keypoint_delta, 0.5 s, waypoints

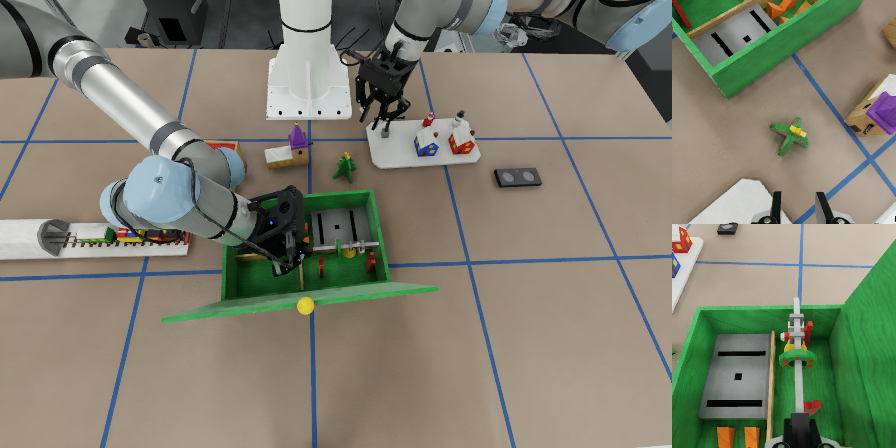R -37 569 200, 52 85 6, 11 0 -99, 17. L 110 553 534, -23 96 -13, -83 -13 54, 32. Camera 707, 4 91 42, 100 -5 0

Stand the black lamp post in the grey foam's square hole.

R506510485502501484498501516 L510497521509505498526505512
